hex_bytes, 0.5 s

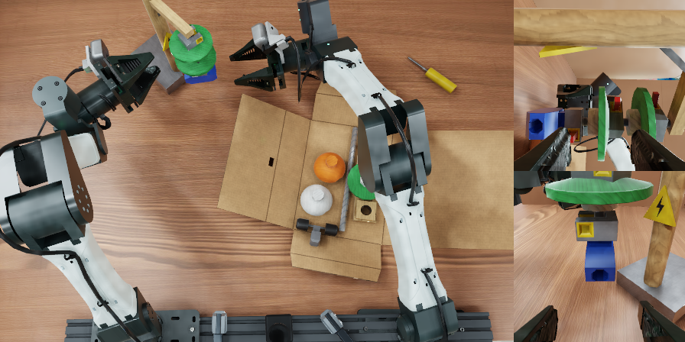R -74 776 480, -98 10 -17, -17 -1 99, 54. L -235 715 456, 80 0 60, 1 -100 -1, 34. Camera 890, -4 95 32, 100 5 0

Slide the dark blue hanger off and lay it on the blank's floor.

8068017FF8008008007177FE7FE804800800800A7A
